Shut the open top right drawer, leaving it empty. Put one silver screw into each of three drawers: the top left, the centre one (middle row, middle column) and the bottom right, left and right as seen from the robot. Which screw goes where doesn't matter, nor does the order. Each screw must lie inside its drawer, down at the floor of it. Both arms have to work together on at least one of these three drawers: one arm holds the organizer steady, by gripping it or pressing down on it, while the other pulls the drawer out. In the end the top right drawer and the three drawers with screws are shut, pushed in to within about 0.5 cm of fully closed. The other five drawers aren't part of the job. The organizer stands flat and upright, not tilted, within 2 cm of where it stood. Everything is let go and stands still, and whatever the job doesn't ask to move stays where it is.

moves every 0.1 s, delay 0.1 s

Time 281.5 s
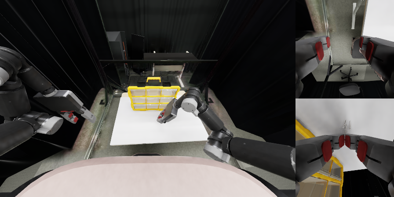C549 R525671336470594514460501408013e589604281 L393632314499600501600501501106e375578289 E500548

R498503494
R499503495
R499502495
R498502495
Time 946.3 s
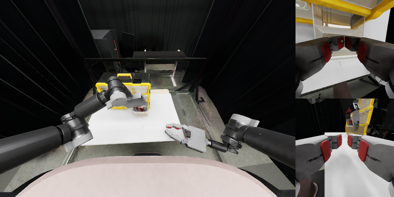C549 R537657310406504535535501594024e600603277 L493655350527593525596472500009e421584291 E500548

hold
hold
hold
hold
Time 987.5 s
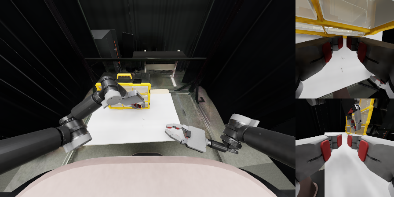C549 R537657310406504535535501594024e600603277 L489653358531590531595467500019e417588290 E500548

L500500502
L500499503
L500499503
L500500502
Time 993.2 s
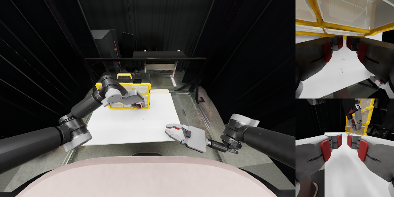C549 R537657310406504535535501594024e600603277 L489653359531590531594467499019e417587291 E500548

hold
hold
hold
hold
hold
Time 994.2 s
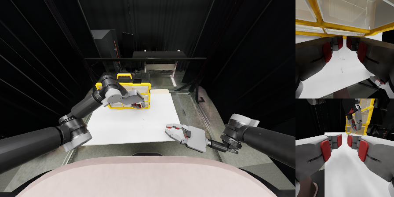C549 R537657310406504535535501594024e600603277 L489653359531590531594467499019e417587291 E500548

hold
hold
hold
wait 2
L500500501
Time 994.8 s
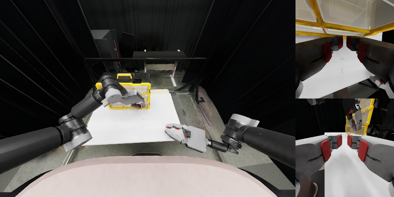C549 R537657310406504535535501594024e600603277 L489653359531590531594467499019e417587291 E500548

L500500502
hold
L500500502
L501500503
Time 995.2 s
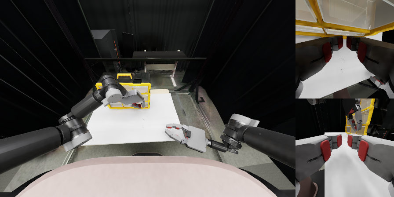C549 R537657310406504535535501594024e600603277 L489653360532590531594467499019e417587291 E500548

hold
hold
hold
hold
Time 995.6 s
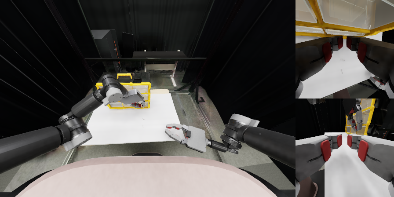C549 R537657310406504535535501594024e600603277 L489653360531590531594467499019e418586291 E500548

hold
hold
hold
hold
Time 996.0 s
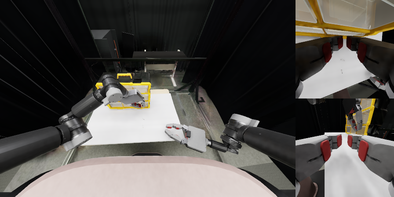C549 R537657310406504535535501594024e600603277 L489653360531590531594467499019e418586291 E500548

hold
hold
hold
hold
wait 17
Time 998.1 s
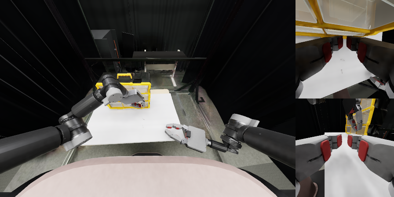C549 R537657310406504535535501594024e600603277 L489653360531590531594467499019e418586291 E500548

hold
hold
hold
hold
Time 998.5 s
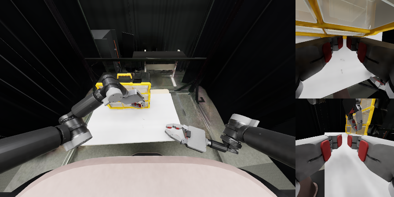C549 R537657310406504535535501594024e600603277 L489653360531590531594467499019e418586291 E500548

hold
hold
hold
hold
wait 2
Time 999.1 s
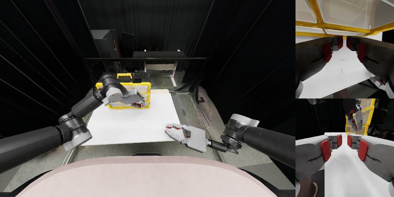C549 R537657310406504535535501594024e600603277 L489653360531590531594467499019e418586291 E500548

hold
hold
hold
hold
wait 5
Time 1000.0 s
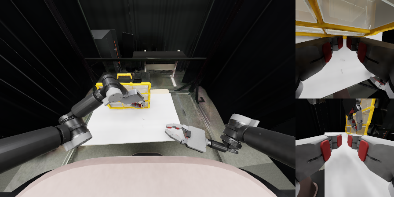C549 R537657310406504535535501594024e600603277 L489653360531590531594467499019e418586291 E500548

hold
hold
hold
hold
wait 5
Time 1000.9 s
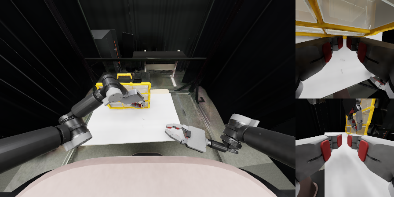C549 R537657310406504535535501594024e600603277 L489653360531590531594467499019e418587291 E500548

L500500498
L500500496
L500500495
L500500494
L499500493
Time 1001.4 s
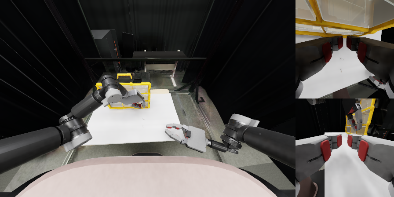C549 R537657310406504535535501594024e600603277 L489652359532590531594467499019e418587290 E500548

L499499492
L499499492
L499499493
L499500494
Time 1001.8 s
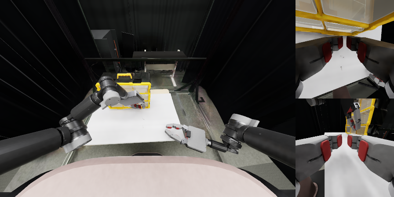C549 R537657310406504535535501594024e600603277 L489652356532590531594467499019e417589290 E500548

L499500494
L499500496
L499500496
L499500496
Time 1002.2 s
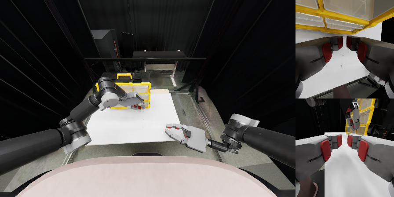C549 R537657310406504535535501594024e600603277 L489652354532590531594467499019e417591289 E500548

L500499496
L500500496
L499500497
L499500497
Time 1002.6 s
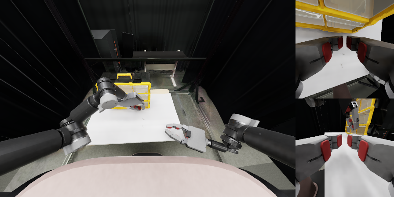C549 R537657310406504535535501594024e600603277 L488651352532590531594467499019e416591289 E500548

L500500497
L500500497
L499500497
L499500498
